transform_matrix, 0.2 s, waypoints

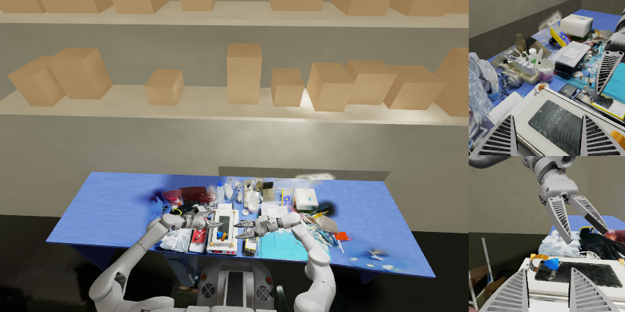R 492 0 155, -12 96 -26, 99 12 -1, 57. L 559 124 178, 45 -65 -62, -82 -57 0, 89. Camera -83 -12 1363, 70 3 -71, 4 -100 0
right matrix: -0.024 0.993 -0.115 0.492 0.256 0.118 0.960 0.000 0.966 -0.006 -0.257 0.155; gripper: 0.057
left matrix: 0.350 -0.821 0.452 0.559 -0.506 -0.571 -0.646 0.124 0.788 -0.003 -0.616 0.178; gripper: 0.089

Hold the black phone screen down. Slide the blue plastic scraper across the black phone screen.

right matrix: -0.032 0.994 -0.106 0.497 0.266 0.111 0.958 -0.002 0.963 0.002 -0.268 0.159; gripper: 0.060
left matrix: 0.344 -0.825 0.448 0.557 -0.505 -0.565 -0.652 0.122 0.792 -0.002 -0.611 0.183; gripper: 0.090
